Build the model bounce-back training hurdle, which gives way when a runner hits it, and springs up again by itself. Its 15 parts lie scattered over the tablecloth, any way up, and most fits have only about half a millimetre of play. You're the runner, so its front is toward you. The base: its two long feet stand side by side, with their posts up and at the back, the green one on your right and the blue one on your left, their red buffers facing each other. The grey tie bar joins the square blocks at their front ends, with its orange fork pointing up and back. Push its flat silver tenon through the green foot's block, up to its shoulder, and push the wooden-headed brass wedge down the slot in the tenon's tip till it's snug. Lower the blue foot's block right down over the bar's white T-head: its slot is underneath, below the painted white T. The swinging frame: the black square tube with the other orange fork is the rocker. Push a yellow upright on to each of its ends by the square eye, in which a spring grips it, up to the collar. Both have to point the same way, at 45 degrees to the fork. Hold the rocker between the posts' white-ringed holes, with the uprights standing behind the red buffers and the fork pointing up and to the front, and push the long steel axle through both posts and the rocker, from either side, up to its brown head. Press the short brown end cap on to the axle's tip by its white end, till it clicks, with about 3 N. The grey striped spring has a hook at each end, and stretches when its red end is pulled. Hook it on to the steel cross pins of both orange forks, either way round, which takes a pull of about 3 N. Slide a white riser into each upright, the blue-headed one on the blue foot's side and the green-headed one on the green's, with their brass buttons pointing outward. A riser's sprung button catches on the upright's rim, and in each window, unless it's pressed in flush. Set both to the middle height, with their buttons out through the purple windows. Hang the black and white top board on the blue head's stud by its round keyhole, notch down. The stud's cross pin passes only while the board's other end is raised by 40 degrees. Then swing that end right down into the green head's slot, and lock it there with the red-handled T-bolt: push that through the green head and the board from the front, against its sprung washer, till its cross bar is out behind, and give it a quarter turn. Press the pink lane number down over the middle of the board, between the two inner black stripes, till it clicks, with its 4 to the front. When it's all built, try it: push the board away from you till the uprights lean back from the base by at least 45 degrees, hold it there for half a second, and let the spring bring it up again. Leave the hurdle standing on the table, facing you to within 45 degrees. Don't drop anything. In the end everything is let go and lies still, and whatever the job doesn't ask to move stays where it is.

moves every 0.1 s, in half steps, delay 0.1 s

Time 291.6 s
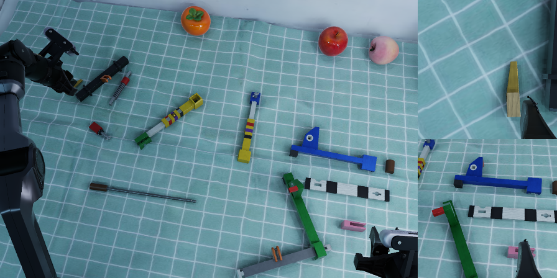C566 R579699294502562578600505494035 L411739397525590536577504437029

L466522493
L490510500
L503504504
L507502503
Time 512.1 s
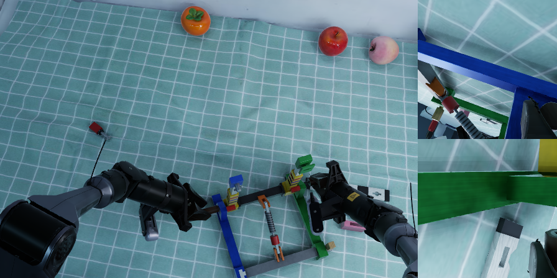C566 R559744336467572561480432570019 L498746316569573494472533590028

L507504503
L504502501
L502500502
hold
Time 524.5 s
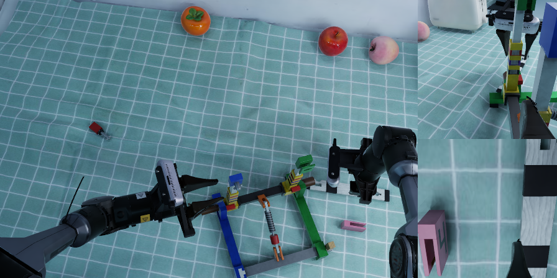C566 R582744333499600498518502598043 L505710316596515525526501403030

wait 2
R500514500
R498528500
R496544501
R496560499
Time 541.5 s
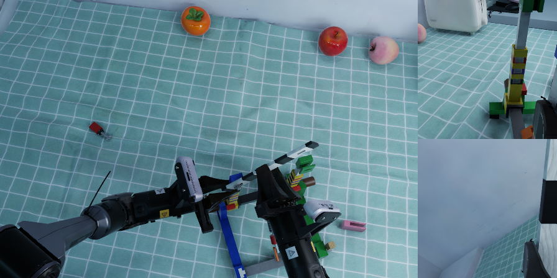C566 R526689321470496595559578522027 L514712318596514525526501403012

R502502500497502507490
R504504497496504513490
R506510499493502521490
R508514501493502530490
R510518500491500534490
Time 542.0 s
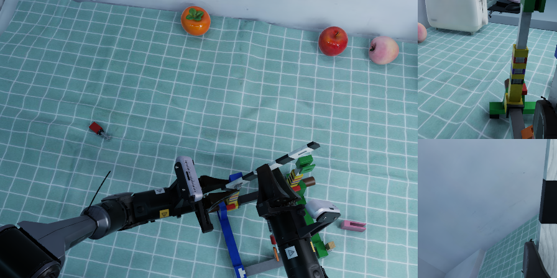C566 R527690321472496596554582520027 L514712319596514526526501403012

R510520500492498536490
R508518499491498534490
R508518499491498534490
R506514497494498525490
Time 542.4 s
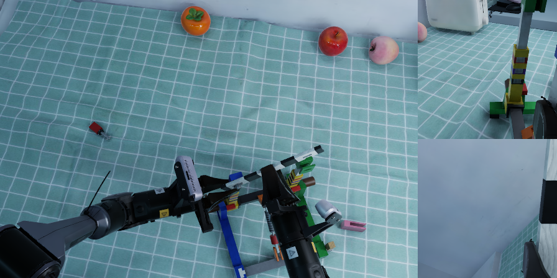C566 R528693322473496596538591515027 L514712319596514526526500403012

R506512497494498525490
R506514497494498525490
R504512497495498521490
R504506497498498512490
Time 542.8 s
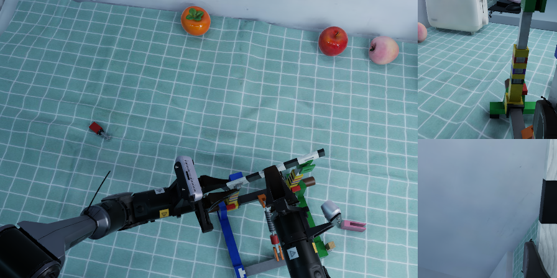C566 R529696322473496596525596511027 L514712319596514526526500403012

R502502498
hold
R501500496
R501500496
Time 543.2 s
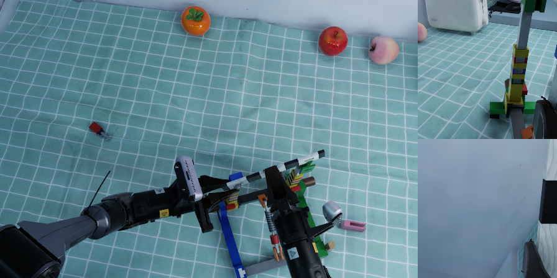C566 R529696322473496596522597511027 L514712319596514526526501403012

hold
hold
R499502496501500504490
R497502496499502506490
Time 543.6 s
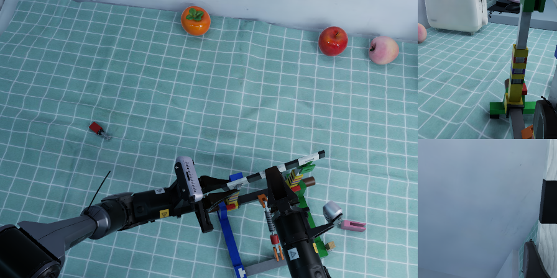C566 R529696322473495596521597511027 L514712318596514526526501403012

R500504498498502511490
R500506500496502513490
R500512502495500521490
R500514502494500527490
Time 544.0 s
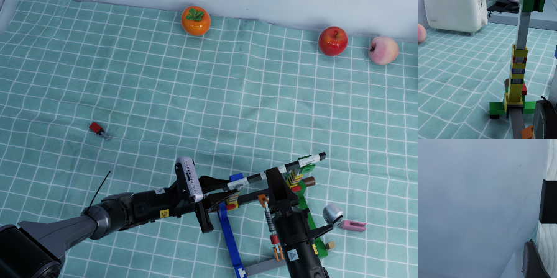C566 R529697321474495596517598510027 L514712318596514525525502403012

R500516502493498530490
R500516502491498530490
R500514502494498525490
R498510502495498519490
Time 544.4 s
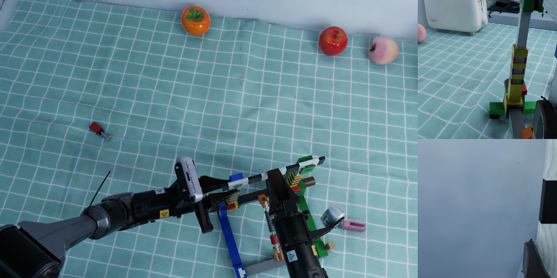C566 R529700322474495596502600506027 L514712318596514525525502403012

R498504500498500511490
R498502500499500506490
hold
hold
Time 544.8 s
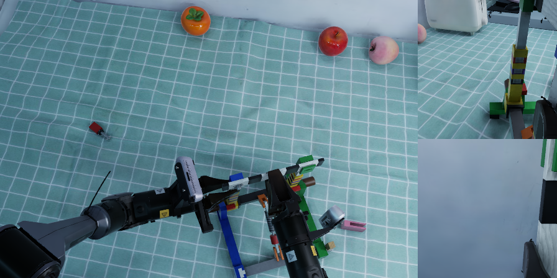C566 R529701322474495596497600505027 L514712318596514525526502403012

hold
hold
R498502498499500504490
R495504497497500505490
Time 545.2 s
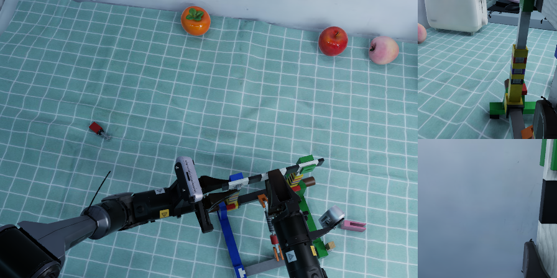C566 R529701322474494596497600505027 L514712318596514526526501403012

R497504496
R498504498
R498504498
R498504498
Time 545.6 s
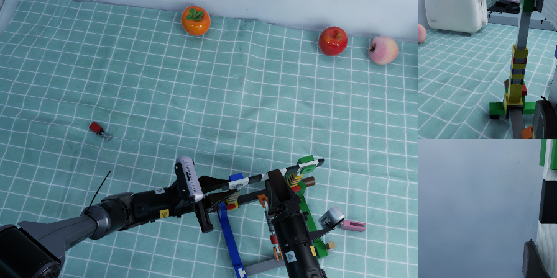C566 R529701322475494597496600505027 L514712318596514525526501403012

R498504498
R498504498
R498504498
R500500500500500500490
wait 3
R498498500
R498498500502498498490
R498498500501498496514 L500500500500500500517
R498498500502500498513 L500500500500500500517
R498498500502500498510 L500500500500500500512
R498498500503500493500
R500498500503500491500
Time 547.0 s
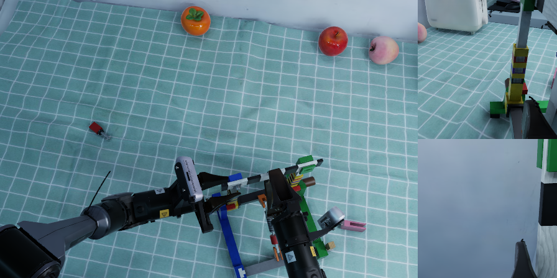C566 R529701321475494597494600504038 L514712318596514526526502403027

R500498500503500493500
hold
hold
hold
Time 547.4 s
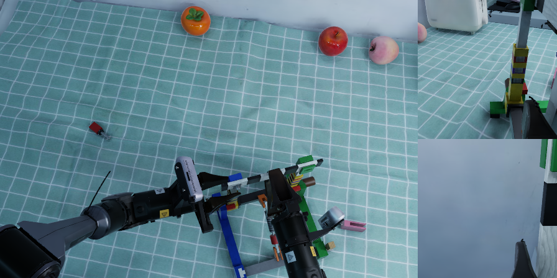C566 R529700321475494597496600505038 L514712318596514526526502403027

hold
R500500486 L485496496
R503500471500498498500 L471492497
R501502455496494499500 L455492497500496502500
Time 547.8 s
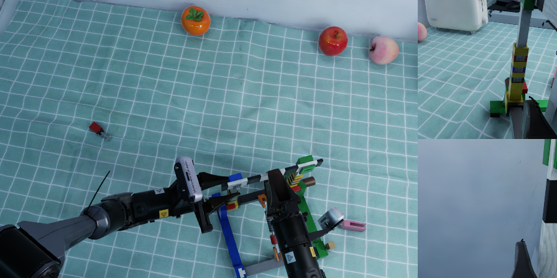C566 R529700321474493596497600506038 L513712318595515526526502403027

R503506443494492499500 L445490501498494502500
R466506443488476500487 L446498539495480505508
R430506444482460499487 L450508577493468509508
R393502438477442494493 L448516614490454514500
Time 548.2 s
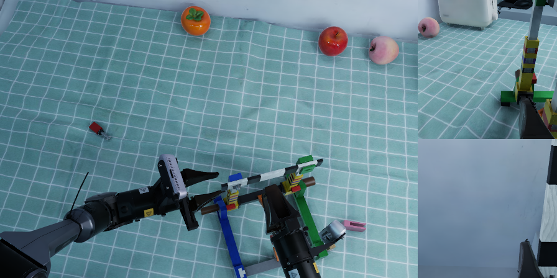C566 R526698312466495594496600504030 L505712321593517531531502405032

R369494430478432489500 L442518639486446514500
R371488418480428477500 L431524649480438515500
R386488409483430468500 L423530648476436514500
R423502413484438454500 L411536640470434513500
